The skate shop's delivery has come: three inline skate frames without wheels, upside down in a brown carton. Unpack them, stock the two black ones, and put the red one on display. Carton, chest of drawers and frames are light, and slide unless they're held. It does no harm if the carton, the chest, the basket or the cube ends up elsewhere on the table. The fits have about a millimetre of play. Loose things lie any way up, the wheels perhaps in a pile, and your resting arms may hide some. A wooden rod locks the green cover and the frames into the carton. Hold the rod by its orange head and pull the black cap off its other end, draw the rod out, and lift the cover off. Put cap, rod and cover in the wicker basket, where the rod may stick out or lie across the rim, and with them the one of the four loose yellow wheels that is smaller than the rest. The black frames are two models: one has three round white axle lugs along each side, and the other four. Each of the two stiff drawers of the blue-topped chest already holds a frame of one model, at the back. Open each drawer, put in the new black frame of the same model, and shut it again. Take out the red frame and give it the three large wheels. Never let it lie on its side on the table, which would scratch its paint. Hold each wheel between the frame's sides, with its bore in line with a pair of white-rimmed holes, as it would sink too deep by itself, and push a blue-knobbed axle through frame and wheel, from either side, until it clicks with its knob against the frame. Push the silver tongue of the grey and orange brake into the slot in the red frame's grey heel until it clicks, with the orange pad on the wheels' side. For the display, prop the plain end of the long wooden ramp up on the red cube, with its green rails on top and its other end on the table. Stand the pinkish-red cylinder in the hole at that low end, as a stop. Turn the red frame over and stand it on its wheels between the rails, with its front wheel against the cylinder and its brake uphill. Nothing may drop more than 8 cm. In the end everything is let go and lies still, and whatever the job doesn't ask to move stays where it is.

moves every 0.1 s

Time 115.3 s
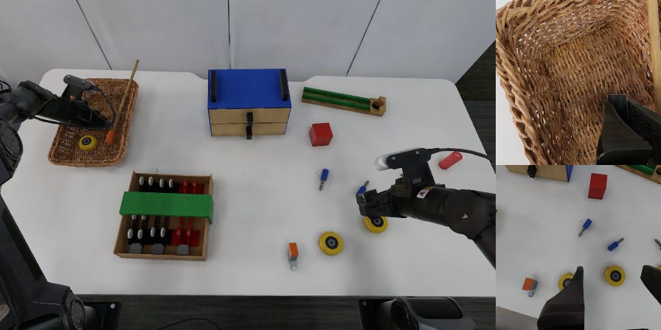C562 R571643311481584551596505527076 L398678379521589539594493466019

hold
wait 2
L500499500500500500514
L500499500500500500513
L500500500500500500510
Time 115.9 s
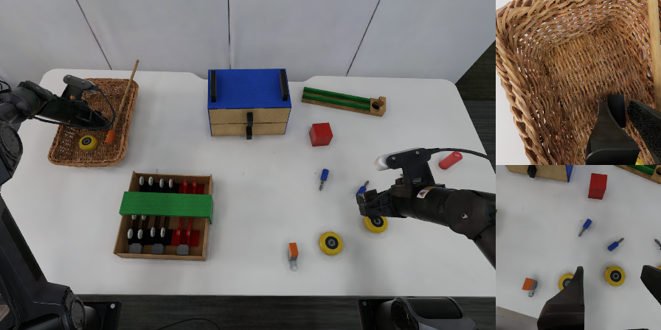C562 R571643311481584551596505527076 L398678379521589540594493466031

hold
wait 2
L499494498
L498488496
L498478495
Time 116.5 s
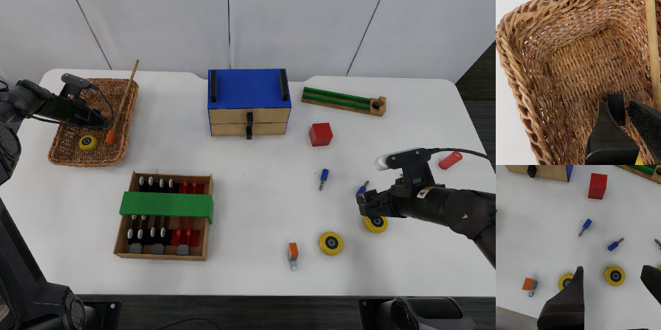C562 R571643311481584551596505527076 L397675380521589541594494466031

L499471493
L505476487499503501540
L511483482498506501540
L526488468496515503530
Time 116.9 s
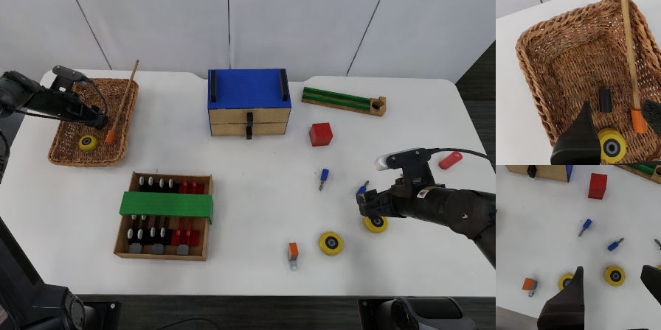C562 R571643311481584551596505527076 L398667376521589541593495464069

L538490455496524505511
L548491445496531506500
L554493441496534506500
L555499439496535506500
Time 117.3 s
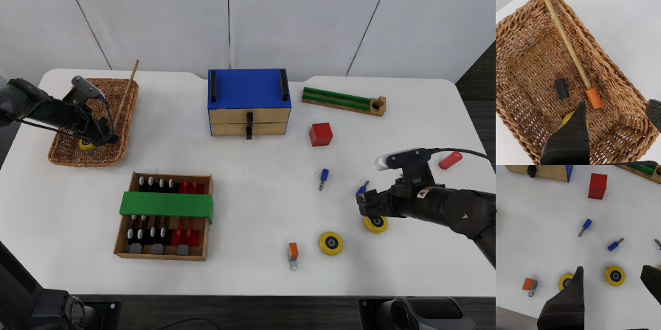C562 R571643311481584551596505527076 L414663360526591531578499437076

L555503438496535507500
L554506438496535507500
L553506438496535507500
L551506439496535507500
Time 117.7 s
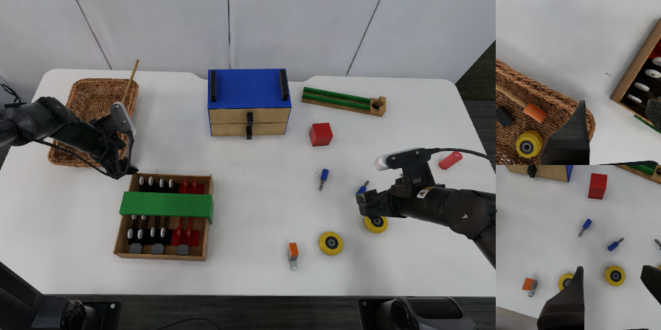C562 R571643311481584551596505527076 L433664339530594515548499412076

L550505439497534507500
L549505440497533507500
L548505441497533507500
L537505453498527506500
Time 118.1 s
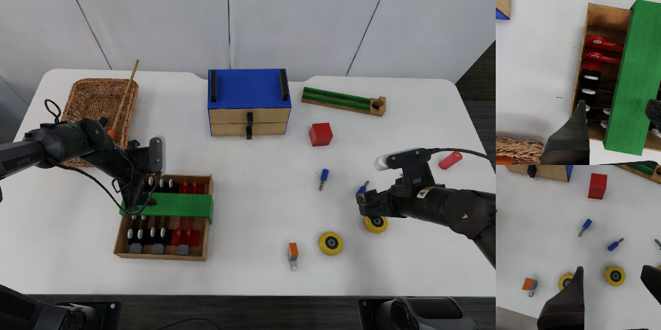C562 R571643311481584551596505527076 L451665320527596501513498401076

L527504464498521505500
L514503479499512503500
L505502490500506502500
L500502495
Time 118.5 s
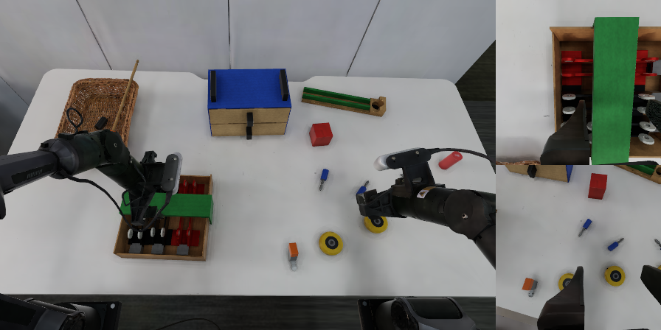C562 R571643311481584551596505527076 L457665314524597498501498400076

L499502496
L500502496
L500501496
L500501497
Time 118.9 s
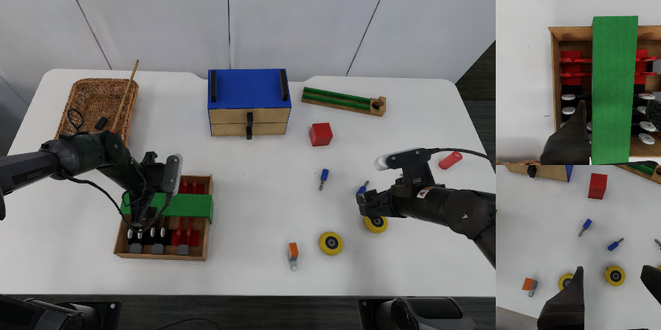C562 R571643311481584551596505527076 L457666314524597498500498400076

L500501498
hold
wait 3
L501505500
L502509500
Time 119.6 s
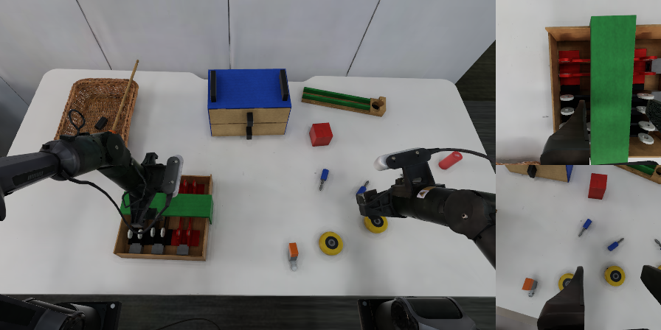C562 R571643311481584551596505527076 L457666313523597498499498400076

L503513500
L503514499
L503513499
L503512499
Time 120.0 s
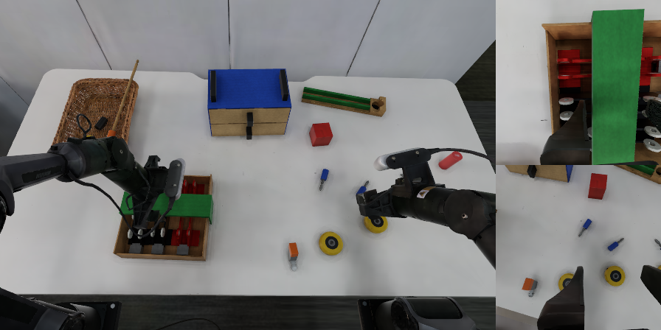C562 R571643311481584551596505527076 L457670313523597498499498400076

L504511499
L504510499
L503510499
L502507499
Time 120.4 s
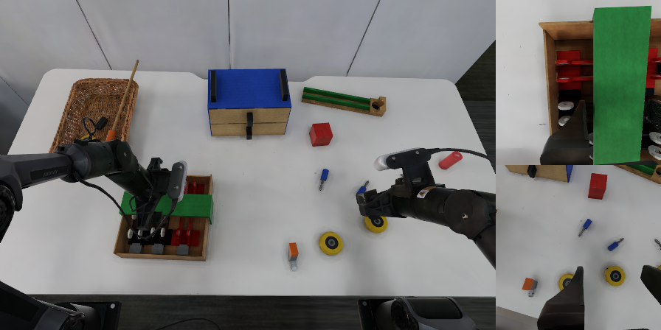C562 R571643311481584551596505527076 L458672313523597498499499400076

L501505499
L501504498
L501503498
L501503498498499499460
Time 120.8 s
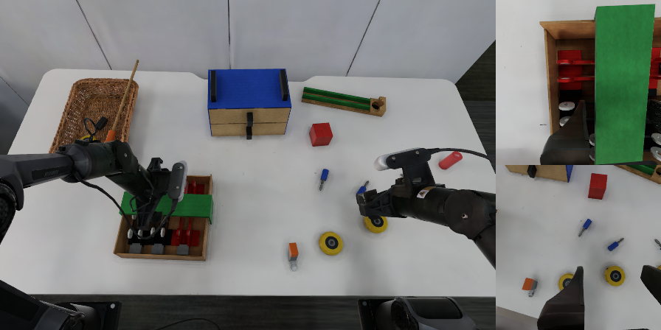C562 R571643311481584551596505527076 L458672314523597499499499400069

L501503499498499499460
L501502499498499499460
L500502499499499500460
L501502499499499500460
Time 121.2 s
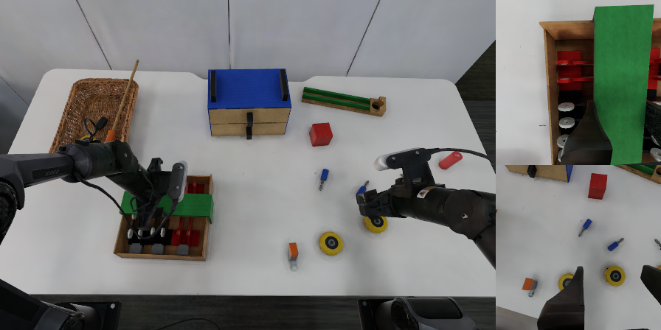C562 R571643311481584551596505527076 L458673314523597499499499400055

L501502499499499500460
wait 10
L500495499
L500490499
L500477499
L500464500
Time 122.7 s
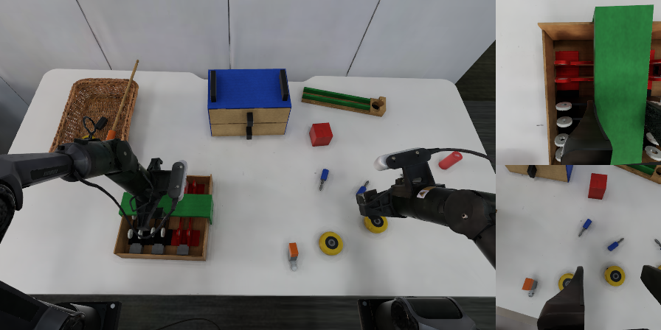C562 R571643311481584551596505527076 L458670313523597496500496400055

L500453502
L499449502
L498454502
L498460502
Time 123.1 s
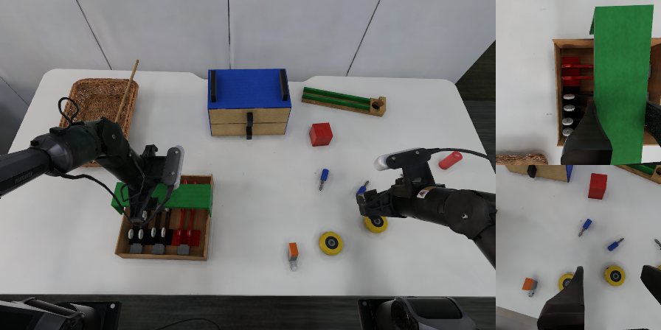C562 R571643311481584551596505527076 L459657313524597496500496400055

L488469513503493500490
L479475524504485499490
L464475543506473498490
L455472557508464498490
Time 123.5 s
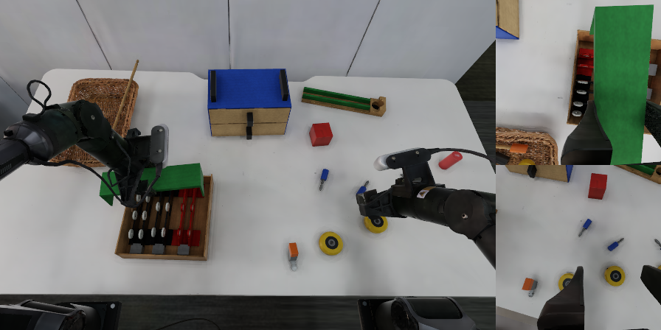C562 R571643311481584551596505527076 L451650322525597504519499402055

L450471564508459497490
L449472565507457496490
L448472565507456496490
L448471565508456496490
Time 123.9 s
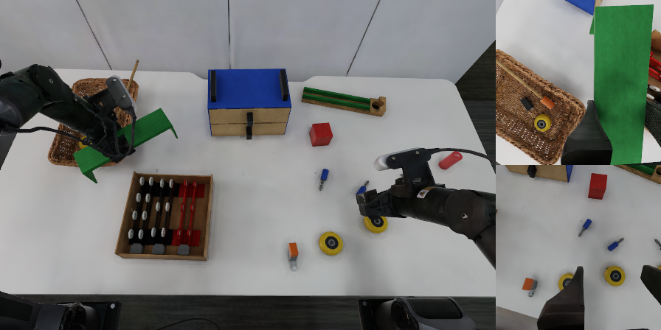C562 R571643311481584551596505527076 L434642344523595522563503422055

L448470564508456496490
L446470564508456497490
L445470564508456498490
L445470563508457498490
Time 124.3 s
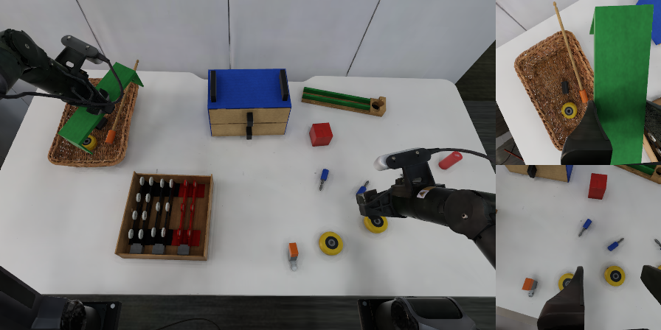C562 R571643311481584551596505527076 L416636366512592537592503461055

L454489550504464498490
L462508538500471498490
L475537522493482498490
L483557512489489499490
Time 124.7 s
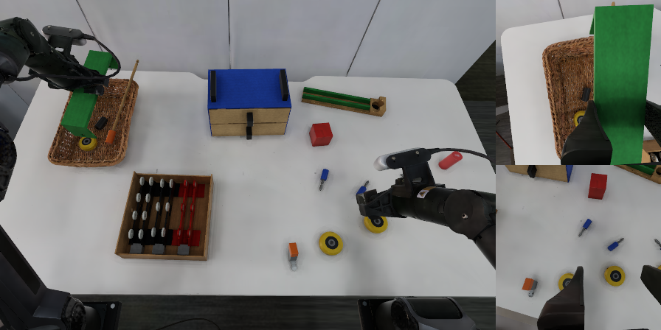C562 R571643311481584551596505527076 L405644378504594535600499490055

L489559506488494499490
L490554505489496500490
L491533505494498501490
L493519503
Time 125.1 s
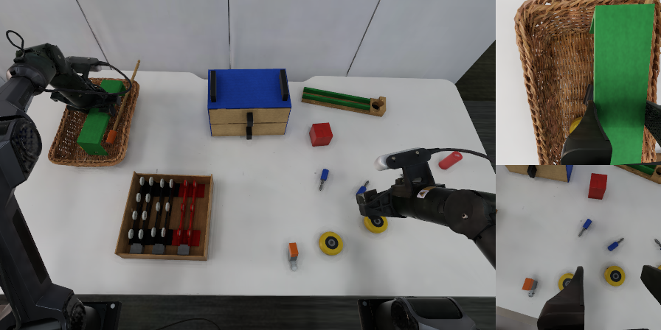C562 R571643311481584551596505527076 L404666377506598521600495494056

L494506503
L493499506503499502490
L493495506504499502490
L494494504503499502490
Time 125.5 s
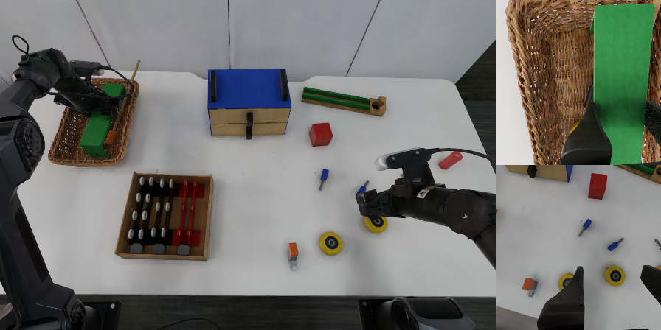C562 R571643311481584551596505527076 L403668378506598521600495495056

L494494503503500502490
L494494503502500502490
L494494503502500502490
L494493503502499502490
L495494502502499502490
L495494502
L495494502
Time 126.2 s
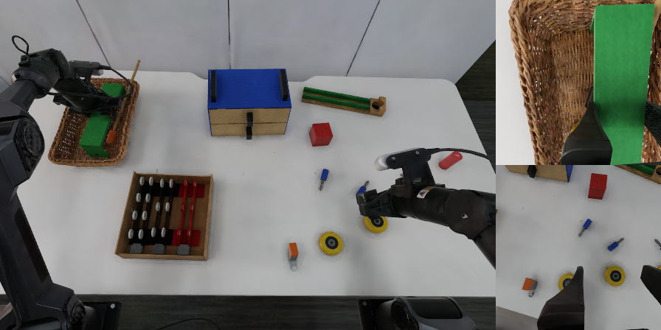C562 R571643311481584551596505527076 L403668378505597522600496495056

L497495502
L499495501
L501496501
L502497501
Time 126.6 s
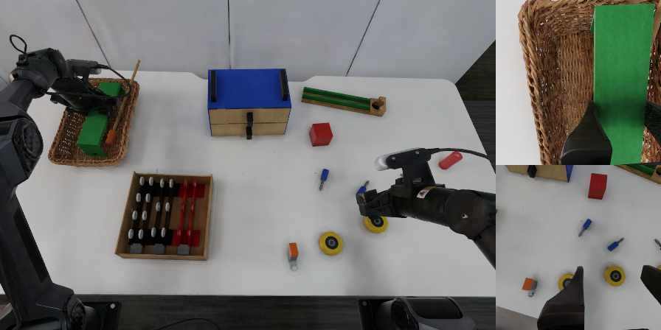C562 R571643311481584551596505527076 L401667379504597523600497495056

L502498500
L502499500
L502499500
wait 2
L501500500500500500514
L500500500500500500513
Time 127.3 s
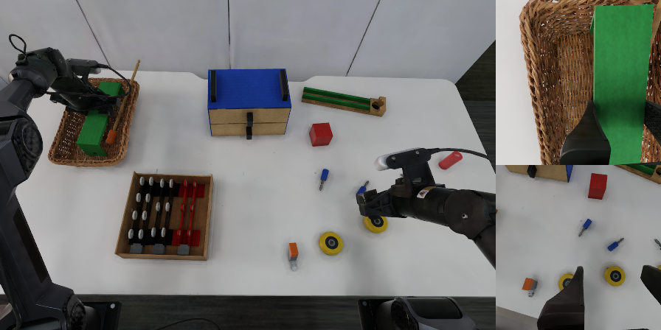C562 R571643311481584551596505527076 L401667379504597523600497495062

L500500500500500500510
hold
hold
hold
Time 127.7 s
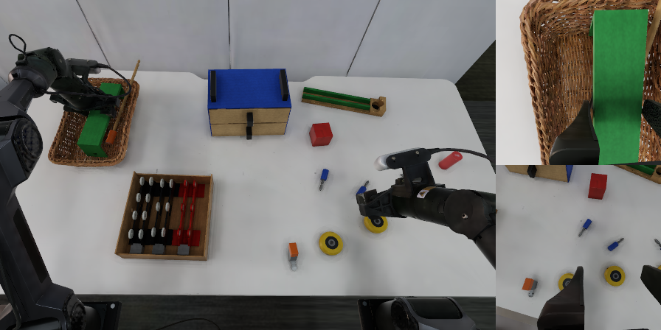C562 R571643311481584551596505527076 L401667379504597523600497495067

R495501509501500500461 L500493498
R490501519503501500461 L500486497
R480501540506503501476 L500476496
R472501557508505501495 L500470496
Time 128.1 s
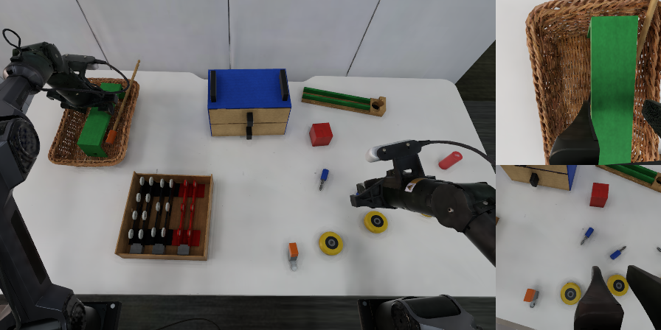C562 R566643318481582554596505526038 L402662378504597524600497495067

R466500567509506502500 L512475496501500500494
R463500571510507503500 L523482495503500500494
R463499572511506503500 L547488492506499499500
R462500571510506503500 L566490491509498499500
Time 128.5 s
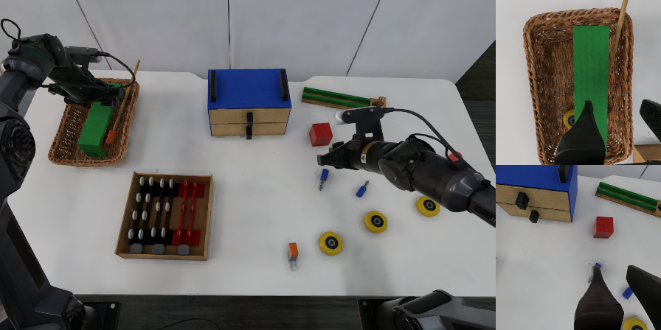C562 R555643341485576563598504519038 L411655376504596527600497497062

R462501570510506502500 L578488492512498499500
R462501569510506502500 L581485492513497499500
R462501569510506502500 L580484492514497499500
R462501568509505502500 L579484492513497499500
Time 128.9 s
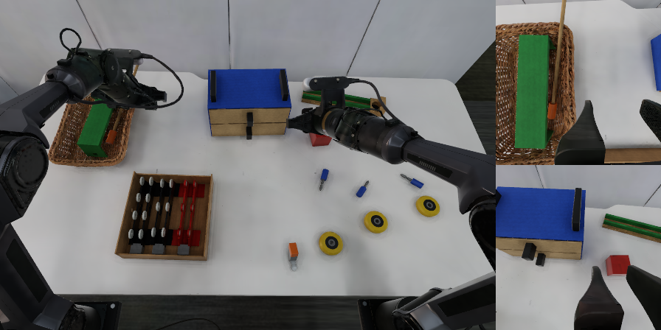C562 R541644365487568572599505513038 L438650373503592540600497499062

R464501566508505502500 L578484492513497499500
R467502565508506501500 L578484491513496499500
R475502551506505500500 L578485490513496499500
R482503537505504500500 L578486490513497499500
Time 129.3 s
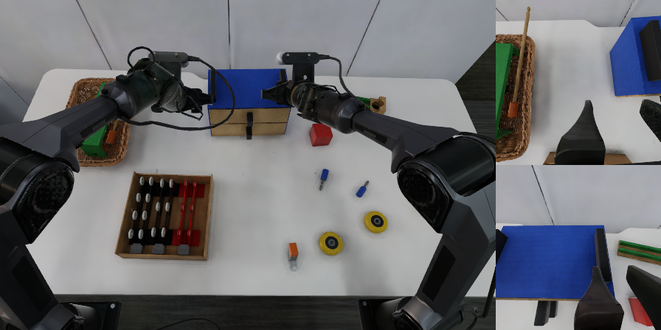C562 R529644386488560579599507509038 L465644370501585552600497502062

R491503519502503499500 L577497491513497499500
R497503508 L575509492512497499500
R500503502 L571526492511496500500
R501503500 L568536492510496501500
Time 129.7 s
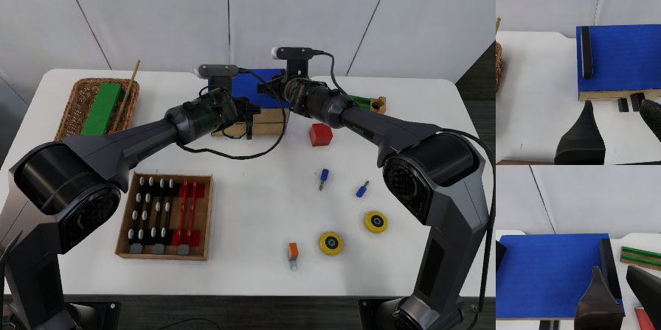C562 R527644389490559580599507507038 L491646368501577564600496504062

R501503499 L554533494508497501500
R500502499 L540526495507497501500
L520514498504498501500
L506506501503498502500
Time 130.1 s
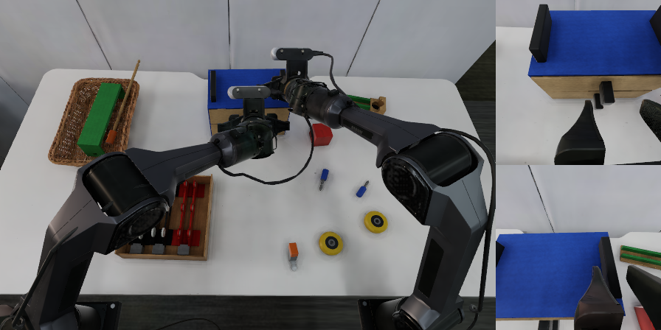C562 R527645389491560580600506507038 L505653366501572569600494505062

L499503502
L497503503
L497504502
L498505502
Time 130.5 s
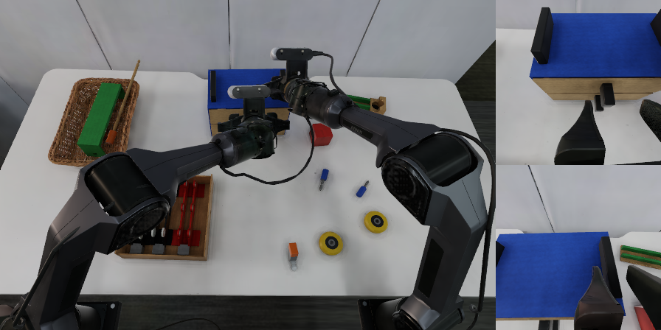C562 R527645389491560580600506507038 L505653367499571570600495506062

L498504501
L499502501
hold
hold
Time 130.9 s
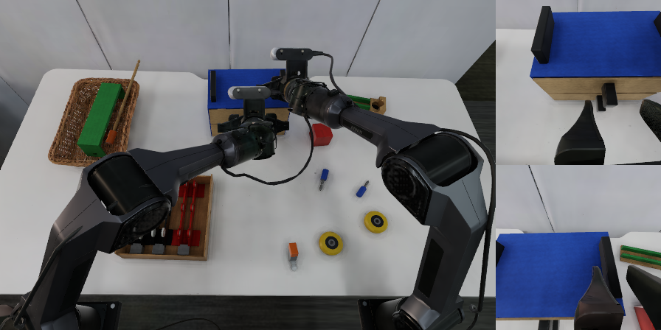C562 R527645389491560580600506507038 L505654367498571570600496506062

hold
hold
hold
R501504504 L500502501500501500477
R501507507 L499504502500501500477
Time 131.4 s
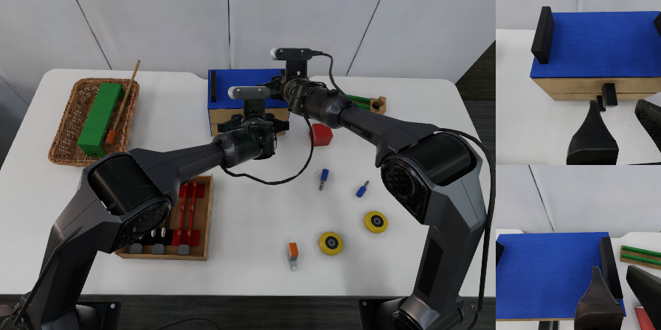C562 R527645389491560580600506507038 L505654367498571570600497506045

R502511511501500500500 L500507505500501500489
R503512513 L501510506
R503510513 L500510507
R503505510 L501506505
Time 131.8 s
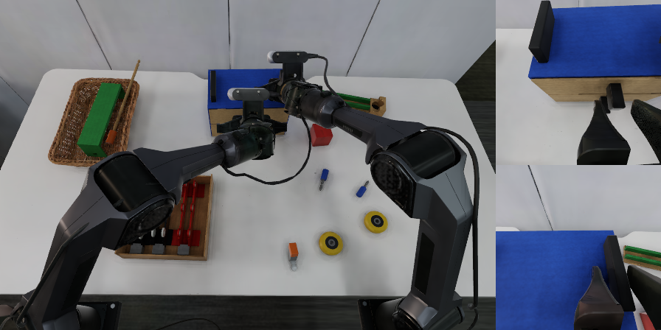C562 R526649392491560580600505507038 L504657368497571570600499506039

R503502507 L503504506
R503500506 L504504507
R502500506 L504505507
R502501506 L503506507
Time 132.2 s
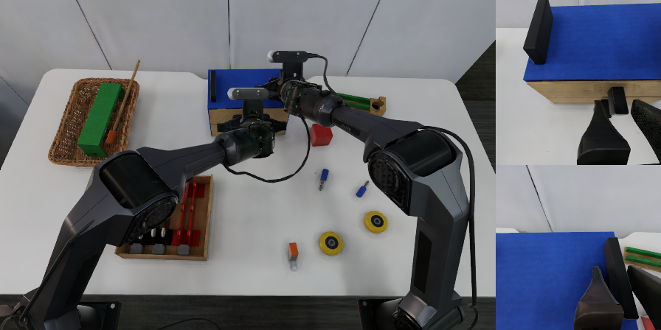C562 R526650393491560580600505507038 L504659370497571570600498507039

R502501505 L502504505
R502500503 L502504505
R503500503 L503503505
R503499503 L503502504
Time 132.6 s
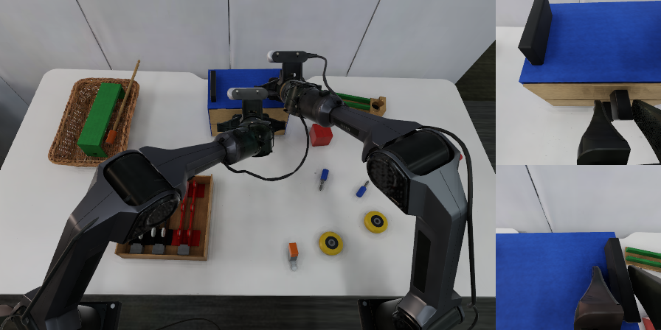C562 R526650394491560580600505507038 L503660372497571570600498507039

R503499503 L503501502
R502499502501500500463 L503500501
R501500501501500500463 L503499501
R500500500500500500479 L503499500
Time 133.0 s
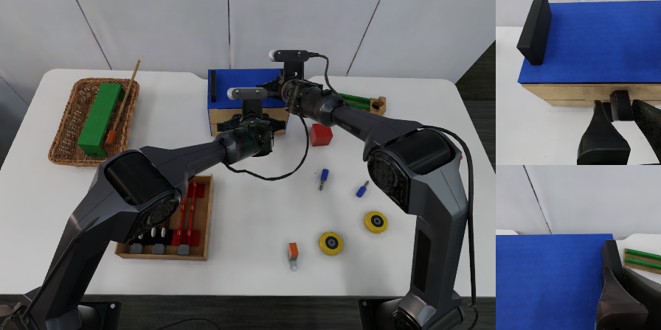C562 R527650394491559580600505507014 L503660372497571570600497507039

R500500500500500500487 L503500500
R500500500500500500487 L503500500
R499500500500500500487
L500500500500500500461
